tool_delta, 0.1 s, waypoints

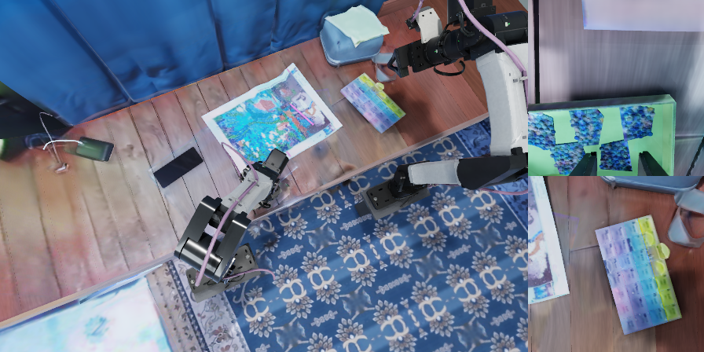R 373 618 486, -18 87 45, 93 -1 38, 90. L 0 912 180, -1 100 -1, 83 1 56, 20. Camera 931, 1 96 27, 100 -1 0

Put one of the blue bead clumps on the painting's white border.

L500501505500500499499
